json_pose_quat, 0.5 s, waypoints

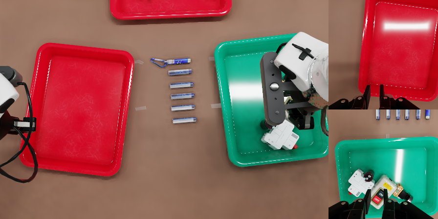R 416 -269 179, 1 1 -100, 100 4 1, 25. L 369 305 172, -1 -1 -100, -1 -100 1, 20. Camera 307 -18 865, 14 2 -99, -2 -100 -2
{"right": {"position": [0.416, -0.269, 0.179], "rotation": [0.000, 0.691, 0.722, 0.005], "gripper": 0.025}, "left": {"position": [0.369, 0.305, 0.172], "rotation": [0.003, 1.000, -0.006, -0.003], "gripper": 0.020}}

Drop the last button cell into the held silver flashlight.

{"right": {"position": [0.413, -0.276, 0.176], "rotation": [0.000, 0.688, 0.726, -0.003], "gripper": 0.024}, "left": {"position": [0.369, 0.305, 0.171], "rotation": [0.004, 1.000, -0.006, -0.003], "gripper": 0.019}}
